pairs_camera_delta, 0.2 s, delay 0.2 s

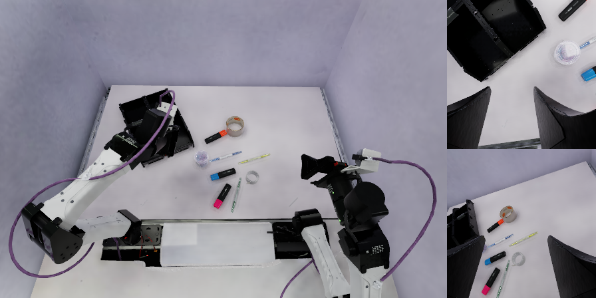R 268 29 691, -7 -81 58, 92 17 36, 82. L -207 -21 843, 4 -26 96, 97 26 3, 55. Camera 942, 2 -51 -86

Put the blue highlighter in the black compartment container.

L: position x=+128 y=+20 z=+43 rotation rx=-14.8 ry=+11.2 rz=+33.4 grip=-1
